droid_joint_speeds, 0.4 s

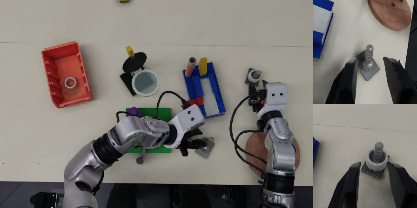R joints -18 -26 -9 0 21 37 12, 381 -238 49, 89 12 -44, 12 -99 -3, 32. L joints -50 24 -38 -5 -67 67 -8, 230 -82 63, -1 -80 -61, -84 -32 44, 31. Camera 146 33 851, 21 0 -98, 2 -100 0

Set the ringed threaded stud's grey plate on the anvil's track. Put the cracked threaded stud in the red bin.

[0.00, 0.01, 0.00, -0.01, 0.00, 0.00, -0.01, 0.61, 0.01, 0.01, 0.00, 0.00, 0.01, -0.01, -0.01, 0.61]
